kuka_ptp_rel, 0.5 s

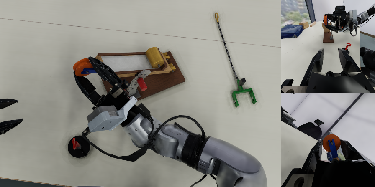R joints -51 -23 73 7 -4 -9 -39, 292 111 154, 57 74 36, 38 -63 68, 44. L joints -42 95 -106 14 -112 -65 -78, 203 241 117, 47 -85 -23, -87 -49 1, 36. Camera 59 -22 681, 35 4 -94, 12 -99 0

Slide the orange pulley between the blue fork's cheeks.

R: PTP_REL {A1 0.91, A2 0.16, A3 -0.32, A4 2.20, A5 0.62, A6 -3.51, A7 -0.68}
R: GRIP(33.4)
L: GRIP(36.3)
